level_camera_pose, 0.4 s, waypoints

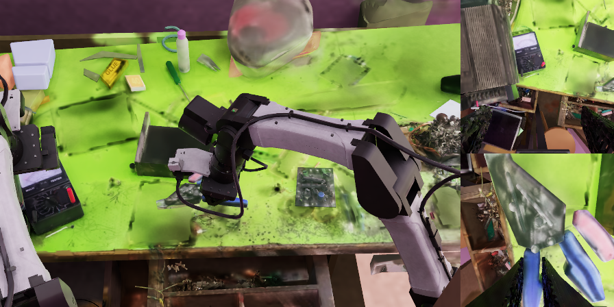R -33 934 630, -23 97 1, 13 2 99, 20. L -335 726 559, -7 88 46, 98 -2 20, 94. Camera 1040, 0 78 62, 100 0 0
R492733408477597501513502599020 L416681390493588546598498520094

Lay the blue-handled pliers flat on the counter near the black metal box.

R479746403482598502516501599007
